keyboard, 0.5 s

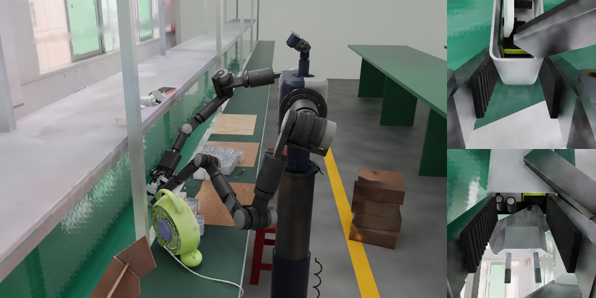R -308 805 1674, -39 64 -66, 87 3 -49, 41. L -299 846 1653, -61 71 35, 50 0 87, 30. Camera 874, 0 34 94, 100 0 0

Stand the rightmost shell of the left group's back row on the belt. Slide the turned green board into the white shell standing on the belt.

R> a4 r2 w2 z20 L> f1 z24
